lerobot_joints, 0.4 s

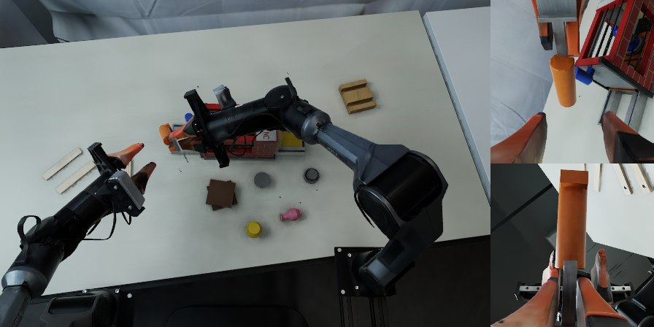R joints 30 106 -69 87 57 14, 291 79 227, -1 93 -36, -62 -29 -73, 9. L joints 4 67 -18 66 -39 7, 273 152 199, 71 -61 -35, -61 -27 -75, 39. Camera 6 -2 869, 32 -7 -94, -14 -99 2
{"right_j1.pos": 30.2, "right_j2.pos": 106.3, "right_j3.pos": -69.0, "right_j4.pos": 86.6, "right_j5.pos": 57.1, "right_j6.pos": 14.3, "right_grip.pos": 9, "left_j1.pos": 3.7, "left_j2.pos": 67.0, "left_j3.pos": -17.9, "left_j4.pos": 66.2, "left_j5.pos": -39.0, "left_j6.pos": 6.5, "left_grip.pos": 40}

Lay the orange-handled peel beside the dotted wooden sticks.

{"right_j1.pos": 30.1, "right_j2.pos": 106.0, "right_j3.pos": -69.0, "right_j4.pos": 86.6, "right_j5.pos": 57.4, "right_j6.pos": 14.3, "right_grip.pos": 0, "left_j1.pos": 5.3, "left_j2.pos": 69.0, "left_j3.pos": -21.3, "left_j4.pos": 70.0, "left_j5.pos": -45.0, "left_j6.pos": 2.5, "left_grip.pos": 40}
